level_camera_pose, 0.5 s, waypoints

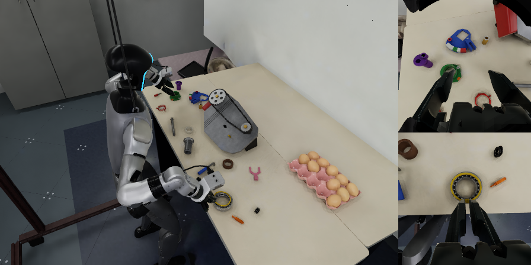R 48 813 549, 54 80 26, 41 2 -91, 7. L -135 780 1174, 71 70 10, 15 -1 -99, 66. Camera 863, 0 67 74, 100 0 0
R512703387554580526541502409007 L466695544571570510515499401066

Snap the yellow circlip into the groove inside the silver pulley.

R512704387554580525541501409000
